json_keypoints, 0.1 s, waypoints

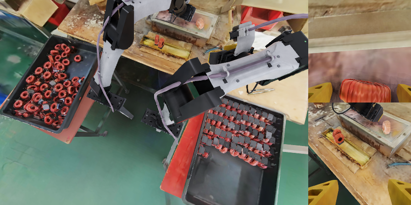R 290 -259 267, 60 62 -51, 71 -70 -1, 54. L 573 -42 134, 68 -5 -73, -7 -100 0, 70. Camera -77 -168 654, 23 12 -96, 41 -91 -1
{"right": {"points": [218.0, -333.7, 327.6, 263.7, -233.5, 267.3, 316.3, -285.4, 266.2]}, "left": {"points": [491.4, -35.9, 221.4, 570.1, -86.4, 134.0, 576.8, 2.9, 134.3]}}

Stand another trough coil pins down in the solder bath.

{"right": {"points": [218.4, -333.8, 328.0, 263.8, -233.7, 267.4, 316.4, -285.2, 266.4]}, "left": {"points": [492.3, -37.3, 224.8, 572.4, -88.4, 138.7, 579.2, 1.8, 139.0]}}
